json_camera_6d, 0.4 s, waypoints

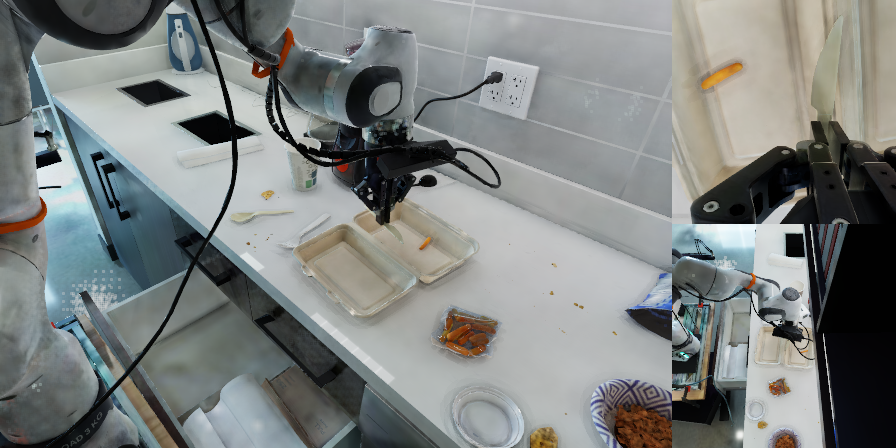R 92 -14 861, 2 82 57, -89 27 -36, 10. Camera 576, 0 -81 -58
{"arm": {"position": [0.092, -0.014, 0.861], "rotation": [0.447, 0.505, -0.738, -0.894, 0.273, -0.355], "gripper": 0.010}}

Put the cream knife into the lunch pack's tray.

{"arm": {"position": [0.126, -0.022, 0.855], "rotation": [0.541, 0.490, -0.683, -0.841, 0.318, -0.438], "gripper": 0.000}}
